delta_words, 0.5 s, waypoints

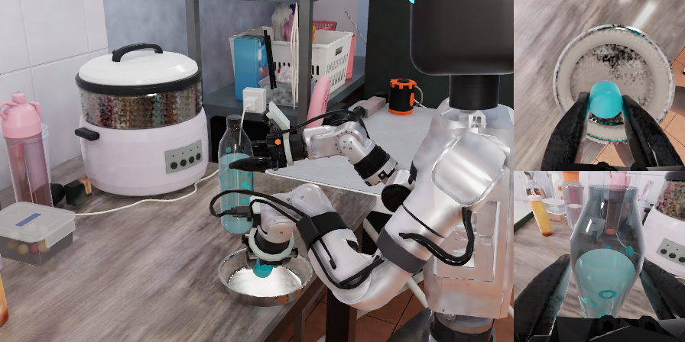R -42 406 1041, -98 18 5, 4 -3 100, 67. L 6 532 856, -14 82 55, 99 6 16, 34. Camera 597, 0 39 92, 100 1 0

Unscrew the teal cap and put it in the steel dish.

R right 2 down 24 near 8 tipnear 2 ccw 2 close 19 L right 7 down 19 away 15 tipright 3 close 21
